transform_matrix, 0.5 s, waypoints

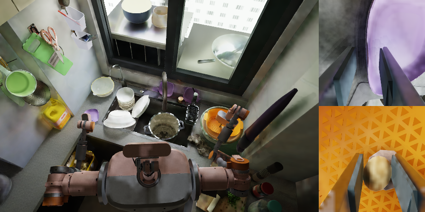R 449 -538 275, 7 -7 -100, -67 -74 0, 25. L 548 465 217, 51 7 -86, 85 13 52, 21. Camera -173 -20 1507, 56 -4 -83, -4 -100 2
right matrix: 0.737 -0.672 0.069 0.449 -0.669 -0.741 -0.068 -0.538 0.096 0.004 -0.995 0.275; gripper: 0.025
left matrix: -0.150 0.846 0.511 0.548 0.989 0.131 0.075 0.465 -0.004 0.517 -0.856 0.217; gripper: 0.021

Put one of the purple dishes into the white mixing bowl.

right gripper: 0.042
left matrix: -0.150 0.844 0.515 0.549 0.989 0.131 0.074 0.465 -0.005 0.520 -0.854 0.218; gripper: 0.000
